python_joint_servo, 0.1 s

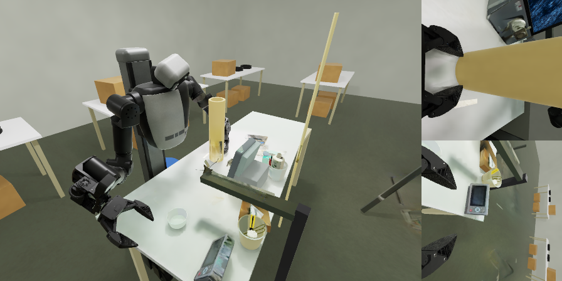R joints 2 -6 -46 -130 31 48 92, 387 -432 225, 77 32 -55, 39 -92 0, 92. L joints 39 51 -6 -54 37 -65 -72, 101 376 16, 26 -86 -45, -96 -29 -1, 64. Camera 806 -623 807, -54 69 -48, 79 61 -1
right.servo_j([0.043, -0.111, -0.797, -2.274, 0.546, 0.833, 1.611])
right.gripper.move(0.092)
left.servo_j([0.675, 0.899, -0.104, -0.939, 0.648, -1.131, -1.251])
left.gripper.move(0.064)

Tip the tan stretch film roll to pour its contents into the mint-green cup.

left.servo_j([0.710, 0.911, -0.099, -1.016, 0.595, -1.101, -1.175])
left.gripper.move(0.062)
